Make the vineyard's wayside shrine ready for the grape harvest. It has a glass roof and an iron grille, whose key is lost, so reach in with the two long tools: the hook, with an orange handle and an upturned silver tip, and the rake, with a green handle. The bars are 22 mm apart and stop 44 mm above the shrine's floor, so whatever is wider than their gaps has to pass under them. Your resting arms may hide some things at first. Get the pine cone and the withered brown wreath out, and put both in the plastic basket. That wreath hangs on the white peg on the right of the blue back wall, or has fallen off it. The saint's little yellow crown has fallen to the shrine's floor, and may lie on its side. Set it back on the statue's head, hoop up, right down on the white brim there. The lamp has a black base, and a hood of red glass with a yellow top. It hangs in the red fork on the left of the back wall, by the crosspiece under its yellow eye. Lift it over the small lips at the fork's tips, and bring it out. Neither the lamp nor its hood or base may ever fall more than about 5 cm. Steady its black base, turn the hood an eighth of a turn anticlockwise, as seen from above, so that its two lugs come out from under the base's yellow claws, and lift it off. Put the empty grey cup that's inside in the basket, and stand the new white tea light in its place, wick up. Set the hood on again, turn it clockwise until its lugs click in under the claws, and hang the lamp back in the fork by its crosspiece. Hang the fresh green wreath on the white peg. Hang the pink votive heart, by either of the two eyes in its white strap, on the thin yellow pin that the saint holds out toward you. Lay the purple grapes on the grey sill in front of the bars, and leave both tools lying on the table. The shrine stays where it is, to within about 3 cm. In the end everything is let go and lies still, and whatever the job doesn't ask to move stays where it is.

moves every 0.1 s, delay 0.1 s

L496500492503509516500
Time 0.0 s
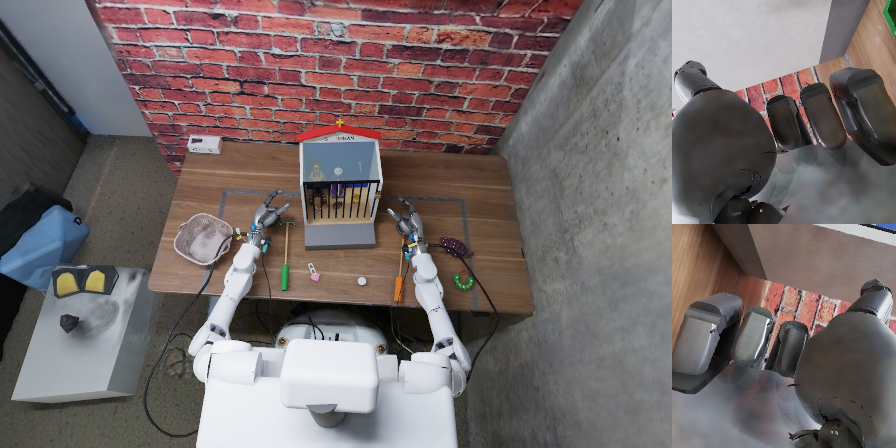C563 R563828440422484561453452426094e593799294 L460825442588486544468550580094e415797302

L491500483506518532500
L482496481508521540492
L484494482508522540492
L487495481508522540493
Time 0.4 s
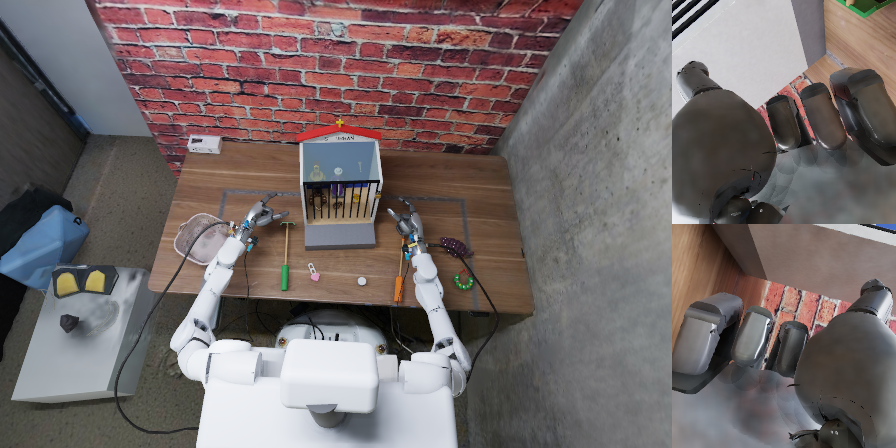C563 R563828440422484561453452426094e593799294 L457826435595522522472529592089e404789304

L486495481508522540500
L487494481507522539495
L488493481507522539500
L490493481509523539495
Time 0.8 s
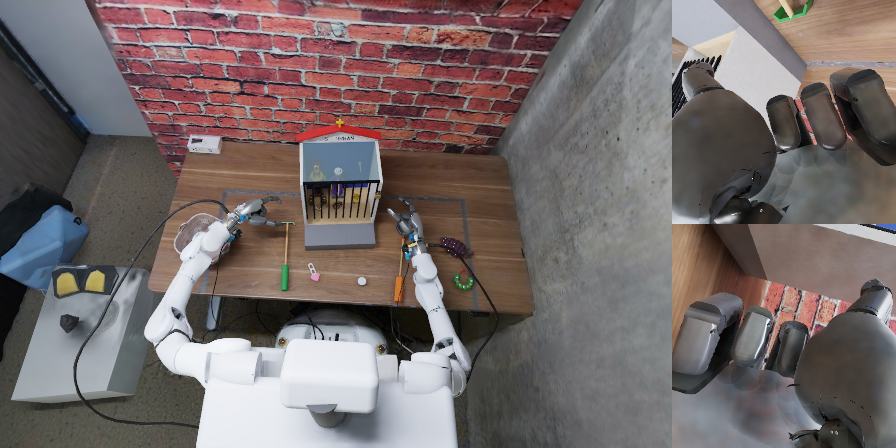C563 R563828440422484561453452426094e593799294 L452827427572570501493506600080e392774307

L491493481509523539500
L495496479512523538495
L499497477514524536500
L505503472517526533495
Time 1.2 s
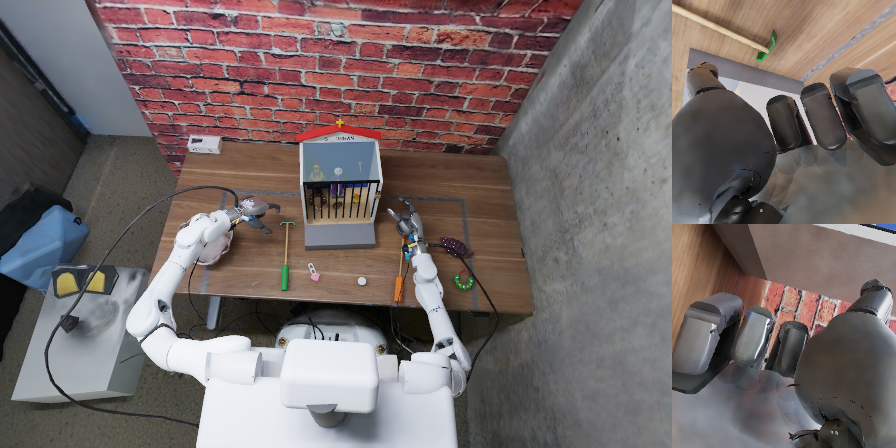C563 R563828440422484561453452426094e593799294 L447827419524597500525494597073e385762308

L507506471519527531500
L512512466521528528500
L516517463523529525500e491489473
L519522460523530522494e492491471
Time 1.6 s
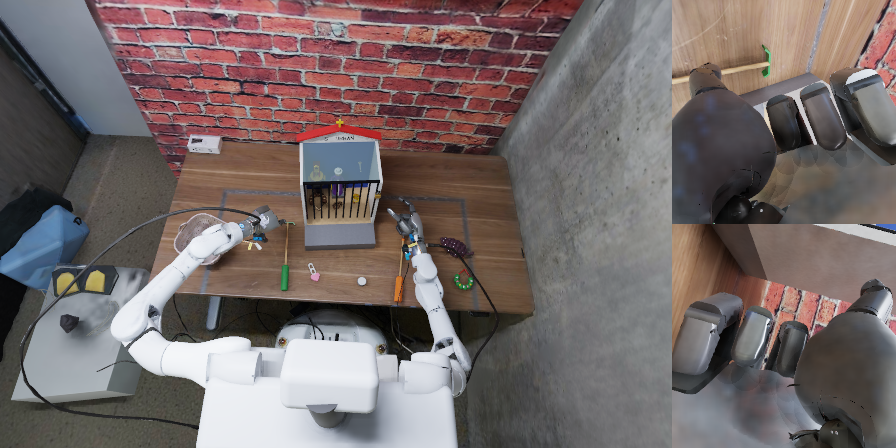C563 R563828440422484561453452426094e593799294 L448829411486594532563484576068e381754302

L521524459524530520494
L520525458524530520494
L520527456523530520500
L519531457522529519500
